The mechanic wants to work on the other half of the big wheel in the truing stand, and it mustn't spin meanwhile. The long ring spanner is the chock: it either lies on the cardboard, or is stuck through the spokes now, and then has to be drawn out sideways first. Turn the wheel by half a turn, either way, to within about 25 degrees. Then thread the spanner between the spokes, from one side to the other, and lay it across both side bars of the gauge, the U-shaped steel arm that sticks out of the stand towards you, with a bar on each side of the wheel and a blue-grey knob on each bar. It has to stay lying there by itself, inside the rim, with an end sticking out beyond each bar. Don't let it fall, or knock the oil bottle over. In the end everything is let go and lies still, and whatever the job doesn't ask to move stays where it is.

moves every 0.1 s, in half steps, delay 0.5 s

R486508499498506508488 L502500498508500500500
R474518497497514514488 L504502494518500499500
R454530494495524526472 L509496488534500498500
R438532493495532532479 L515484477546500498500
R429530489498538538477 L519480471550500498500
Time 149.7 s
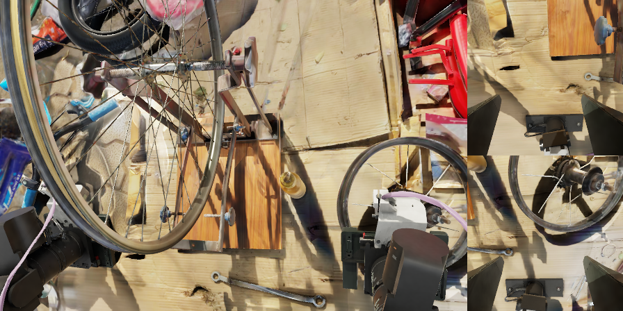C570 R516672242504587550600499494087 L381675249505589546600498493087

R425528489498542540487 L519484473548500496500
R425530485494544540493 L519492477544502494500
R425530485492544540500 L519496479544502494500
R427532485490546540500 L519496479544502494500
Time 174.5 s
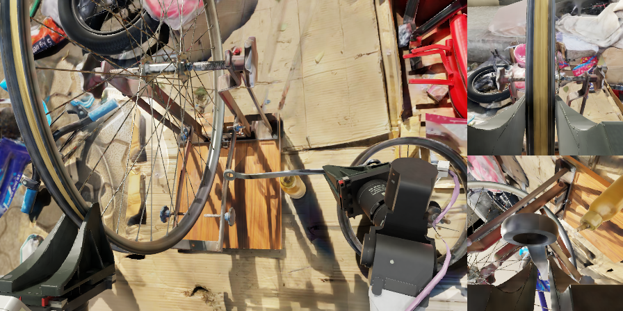C570 R495679280465567566502571429012 L423599259504478597600503497028

L508496502502504500540
L508496502502504500540
L506502504500502502540
L506508506498502502518
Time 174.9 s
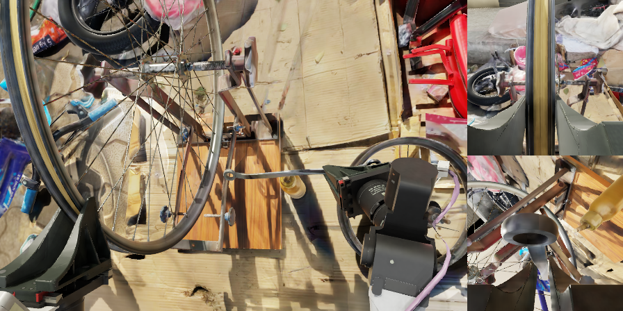C570 R495679280465567566502571429012 L423597261504477597600503497028

L506508506498500502510
L506508506
L504508506
L504508508
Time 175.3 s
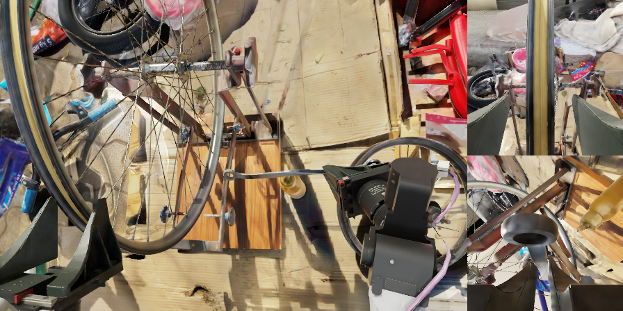C570 R495679280465567566502571429012 L423595260505476597600503495071

L504508508
L504510508
L506510508
L506512508
L506512508
L506512508
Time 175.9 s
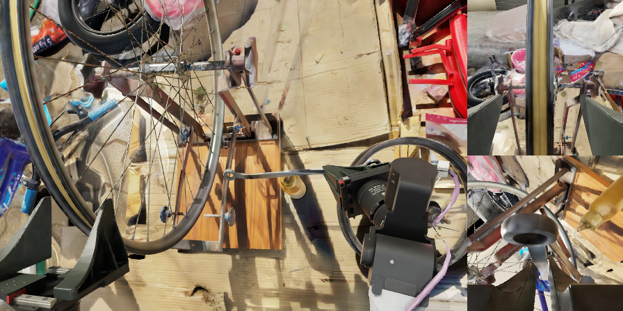C570 R495679280465567566502571429012 L423595260506476597600503495084

L506512508
L506512508
L506512508
L506512508
L506512508
L504512508
L504512508
L504512508
L506512508
L506512508
L506510508
L504512508
L504510508
L506512508
L506512508
L506512508
L506512508
L506512508
L504512508
R488494509504498502490 L503518480
R479488517506496502490 L502526450494500502500
R479488517506496504490 L496524448492498504500
R476498511 L480532447494494502500
R476510507500498502490 L478554449492492502500
R474520503 L484574447490494504500
R480522501 L487556467490492504500
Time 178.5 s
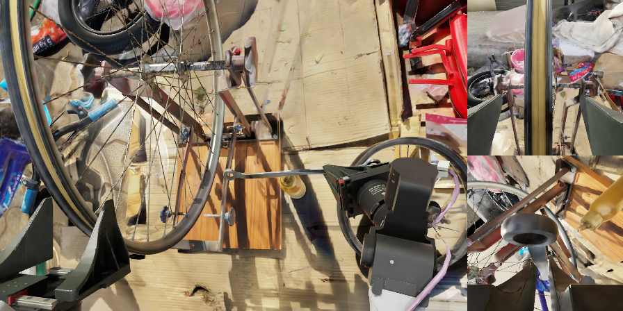C570 R495678281465566566502571430012 L424596259507476597600503494084

R484530497492502500490 L485562475490492504500
R484532497492504498490 L489574478490492504500
R482536497492504498490 L493592474490494506500
R488532499494504498490 L491566480492494504500
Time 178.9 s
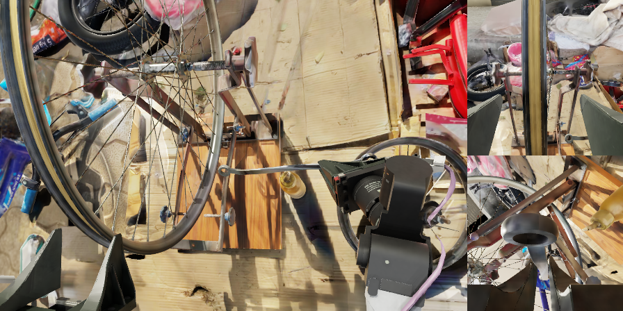C570 R493676283464563569503574433012 L424601249509478597600502492084

R490532498492504498490 L489568486492494506500
R490532496492504498490 L491576488494494504500
R486534497492502498490 L495594488492496506500
R488532497494502498490 L496570492494496506500
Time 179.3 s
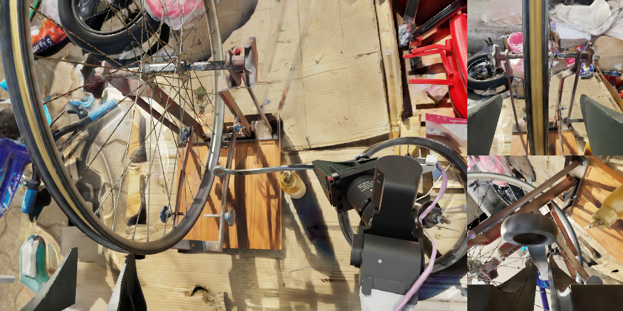C570 R490677283463563568502574433012 L423611244508481598600502492084

R488532499494504496490 L496570494494496504500
R488532497494504496490 L496578494496498502500
R488532497494504496490 L498596494494498504500
R492530496494504498490 L500570496494498504500
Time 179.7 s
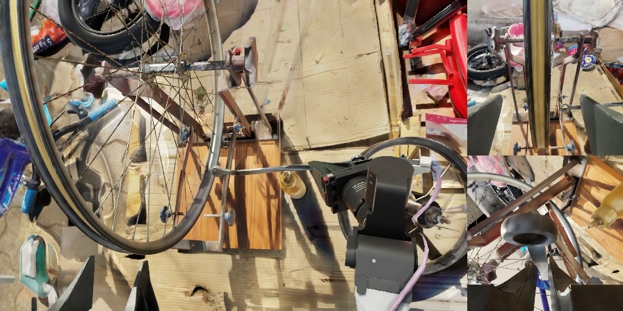C570 R489678282463564568502573432012 L422622241507483598600502494084

R492530496494504498490 L500570500
R490530496494504498490 L498578502
R488532497492502496490 L500598504
R492530498494502496490 L500572504
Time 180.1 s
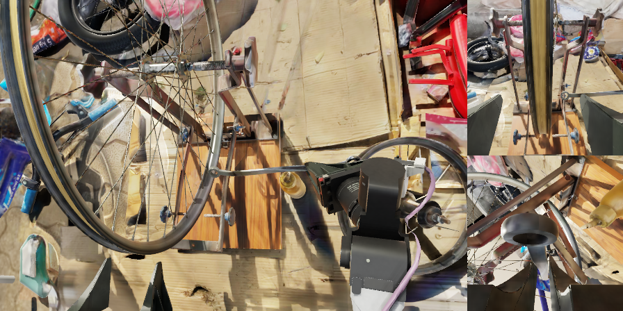C570 R487679282464564568502573432012 L421633240506485599600502495084

R494530498494502496490 L500568510
R494532498494504496490 L501576516
R490534496492504496490 L499592522
R492530496492504498490 L503570516
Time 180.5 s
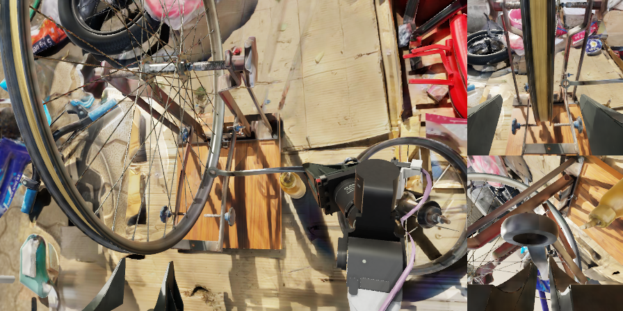C570 R486680282464564568501573432012 L421644239506486599600503495084

R494528496494502498490 L503566522
R496528496494502498490 L503568532
R494530496494502496490 L504586540
R494526496494502496490 L509568528498506504500
